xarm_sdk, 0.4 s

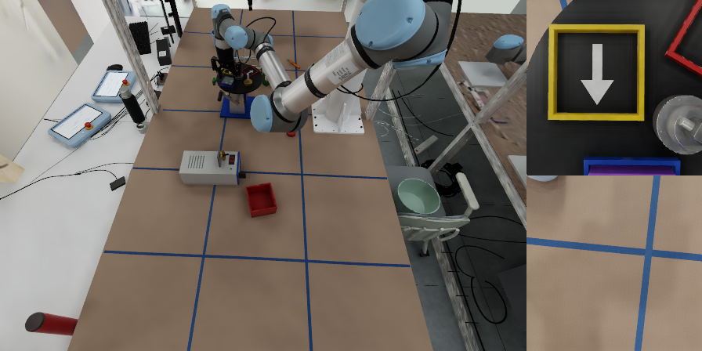R 506 -773 196, -4 2 -100, 10 -100 -3, 87. L 570 5 222, 1 0 -100, -96 29 -1, 73. Camera 377 1107 1048, 1 -55 -83, -100 -3 1
right.set_servo_cartesian([506.0, -772.5, 196.3, -178.5, 2.3, 5.5])
right.set_gripper_position(845)
left.set_servo_cartesian([569.6, 5.5, 222.5, -179.6, -0.1, -106.9])
left.set_gripper_position(708)

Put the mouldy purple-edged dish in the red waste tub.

right.set_gripper_position(844)
left.set_servo_cartesian([568.1, 6.0, 219.0, -179.8, 0.0, -106.9])
left.set_gripper_position(709)
